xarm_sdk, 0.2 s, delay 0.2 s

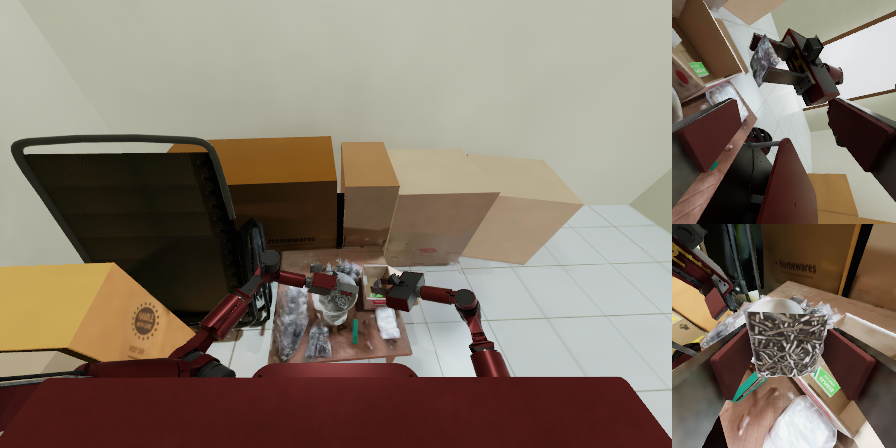R 535 -159 190, 44 76 -48, 77 -59 -23, 52. L 491 -56 226, -8 -97 -24, -35 -20 91, 73. Base. Camera 93 0 949, 71 0 -70, 0 -100 0
right.set_servo_cartesian([534.9, -159.3, 190.3, -154.1, -57.6, 30.0])
right.set_gripper_position(485)
left.set_servo_cartesian([491.3, -56.2, 226.2, 104.8, -19.0, -9.7])
left.set_gripper_position(675)
base.move(0.0, 0.0, 0.0)

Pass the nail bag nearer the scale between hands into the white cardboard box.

right.set_servo_cartesian([549.7, -167.1, 174.1, -158.5, -45.8, 23.2])
right.set_gripper_position(436)
left.set_servo_cartesian([493.1, -46.9, 224.8, 113.3, -26.7, -18.8])
left.set_gripper_position(668)
base.move(-0.1, 0.0, 0.0)
